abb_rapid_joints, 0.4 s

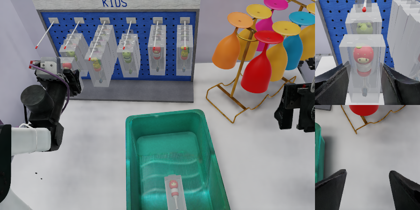R joints -4 49 61 -45 -8 -4, 257 -298 274, 84 8 -53, 9 -100 -1, 65. L joints 4 93 37 66 5 0, 466 312 228, 98 -4 18, -4 -100 -1, 48. Camera -122 -4 751, 65 5 -76, 2 -100 -4
T_ROB_R: MoveAbsJ [-3.6,49.3,60.9,-44.8,-7.6,-3.6], vmax, fine, tool0;
T_ROB_R: g_MoveTo 65.5;
T_ROB_L: MoveAbsJ [3.6,93.3,37.5,66.3,4.7,-0.4], vmax, fine, tool0;
T_ROB_L: g_MoveTo 47.8;

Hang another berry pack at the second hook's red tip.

T_ROB_R: g_MoveTo 66.1;
T_ROB_L: MoveAbsJ [3.7,92.4,37.5,68.8,4.6,-1.4], vmax, fine, tool0;
T_ROB_L: g_MoveTo 34.8;
